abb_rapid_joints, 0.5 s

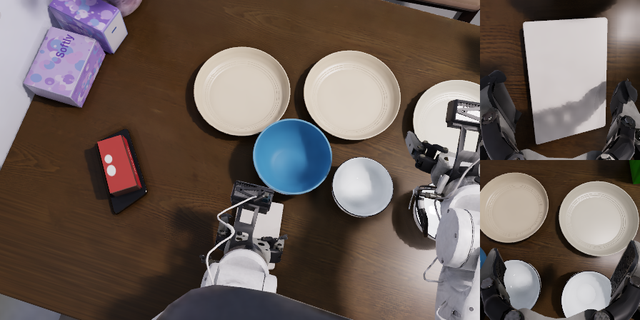R joints -69 -72 81 -107 -72 6 63, 548 -224 191, 79 13 -60, 15 -99 -1, 120. L joints 92 -93 -50 -105 105 41 -69, 327 42 32, 51 4 -86, 8 -100 0, 103. Camera 176 20 1027, 27 8 -96, 30 -96 0
T_ROB_R: MoveAbsJ [-69.3,-72.5,81.2,-107.2,-72.2,6.2,63.1], vmax, fine, tool0;
T_ROB_R: g_MoveTo 120.2;
T_ROB_L: MoveAbsJ [92.3,-93.4,-50.0,-105.2,104.9,41.0,-69.5], vmax, fine, tool0;
T_ROB_L: g_MoveTo 102.9;

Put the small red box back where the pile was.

T_ROB_R: MoveAbsJ [-76.9,-77.2,67.8,-117.1,-84.0,15.8,73.8], vmax, fine, tool0;
T_ROB_L: MoveAbsJ [95.3,-83.7,-67.1,-121.5,98.2,32.0,-76.4], vmax, fine, tool0;
T_ROB_L: g_MoveTo 97.1;
